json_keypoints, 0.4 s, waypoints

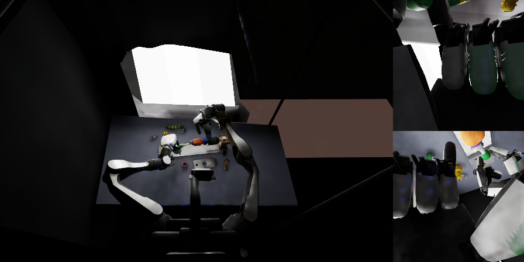R 518 -35 165, -67 16 -72, -70 -46 55, 92, tips 25 134 70, 27 14 79, 19 75 5, 35 73 -7, 50 72 -24. L 481 124 75, 32 -76 -56, 94 32 10, 22, tips 39 -102 66, 38 -54 68, 19 -76 8, 34 -74 -5, 46 -74 -24. Camera -182 24 1294, 54 -1 -84, 0 -100 1
{"right": {"points": [598.2, -54.7, 252.4, 557.0, -9.8, 134.7, 478.3, -60.9, 196.3], "thumb": [24.5, 133.7, 70.4], "index": [27.4, 14.4, 78.5], "middle": [19.2, 75.3, 4.9], "ring": [35.2, 73.0, -7.3], "little": [49.7, 72.1, -24.1]}, "left": {"points": [442.1, 215.2, 142.5, 500.8, 130.7, 77.2, 461.1, 117.0, 72.9], "thumb": [38.5, -101.8, 65.6], "index": [37.7, -53.7, 68.1], "middle": [19.1, -75.9, 8.0], "ring": [34.1, -73.5, -5.4], "little": [45.9, -73.7, -24.0]}}

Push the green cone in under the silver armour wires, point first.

{"right": {"points": [598.3, -54.9, 252.4, 558.1, -9.5, 134.0, 477.6, -61.6, 196.9], "thumb": [24.6, 133.0, 70.5], "index": [27.5, 14.6, 78.5], "ring": [35.3, 73.0, -7.2]}, "left": {"points": [439.9, 190.7, 191.6, 485.6, 123.6, 102.7, 466.8, 117.1, 100.2], "thumb": [38.6, -101.9, 65.6], "index": [37.7, -53.6, 68.1], "little": [45.8, -73.7, -24.1]}}
